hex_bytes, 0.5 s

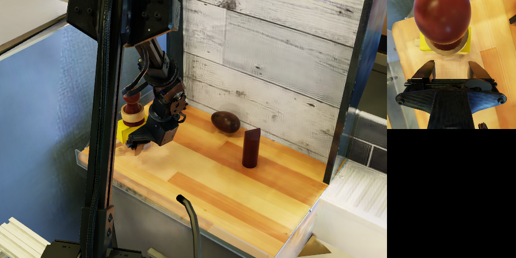R -77 571 688, -25 92 30, 78 1 62, 50. Camera 601, 0 62 79, 100 0 0

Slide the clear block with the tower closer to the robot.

84180A89A80B80A84A4CF
